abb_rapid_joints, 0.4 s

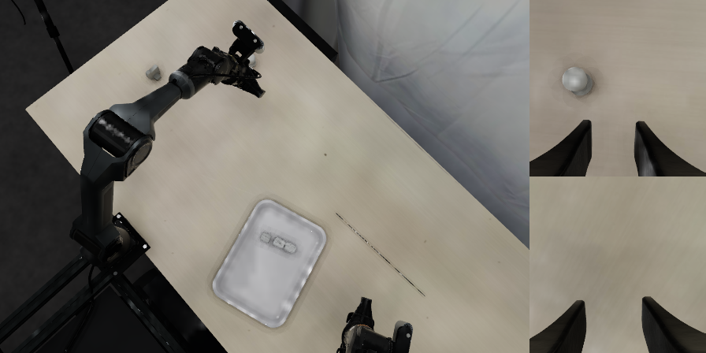R joints 21 97 -53 -7 52 84, 269 -228 96, 6 -9 -99, -86 -51 0, 39. L joints 11 123 -92 -3 31 13, 527 400 90, 53 11 -84, 6 -99 -9, 29. Camera 221 10 1023, 15 17 -97, 73 -68 0
T_ROB_R: MoveAbsJ [21.1,97.0,-53.3,-6.7,51.7,83.8], vmax, fine, tool0;
T_ROB_R: g_MoveTo 38.7;
T_ROB_L: MoveAbsJ [10.6,123.2,-92.0,-3.4,31.1,12.8], vmax, fine, tool0;
T_ROB_L: g_MoveTo 29.3;

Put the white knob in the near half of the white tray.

T_ROB_R: g_MoveTo 39.2;
T_ROB_L: MoveAbsJ [13.7,126.0,-97.7,-4.7,34.5,8.9], vmax, fine, tool0;
T_ROB_L: g_MoveTo 29.6;
